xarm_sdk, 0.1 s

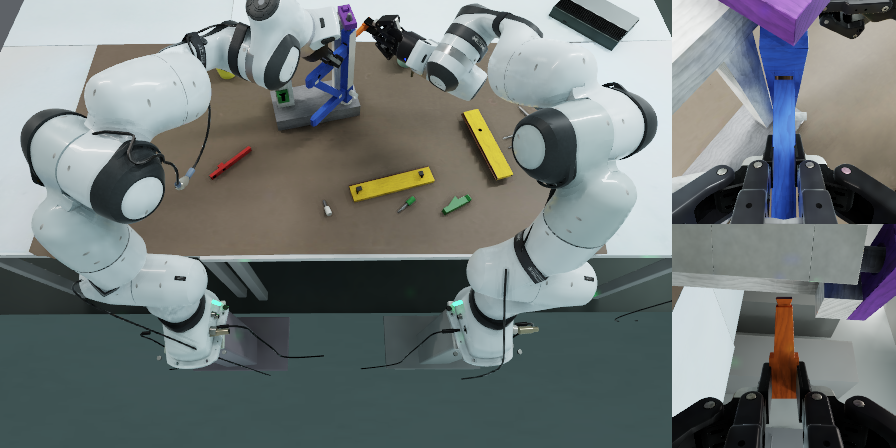R 690 -93 278, 64 77 0, -5 4 100, 20. L 579 10 261, 44 -36 -82, -64 -77 -1, 17. Camera -226 3 1034, 40 0 -92, -1 -100 0
right.set_servo_cartesian([690.1, -92.6, 277.9, 90.0, 3.6, 140.5])
right.set_gripper_position(190)
left.set_servo_cartesian([579.3, 9.6, 261.2, -179.6, -34.6, -39.9])
left.set_gripper_position(163)

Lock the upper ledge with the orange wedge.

right.set_servo_cartesian([686.5, -90.0, 277.7, 90.0, 3.7, 140.1])
right.set_gripper_position(1)
left.set_servo_cartesian([579.5, 9.7, 258.3, -179.8, -34.5, -39.8])
left.set_gripper_position(3)
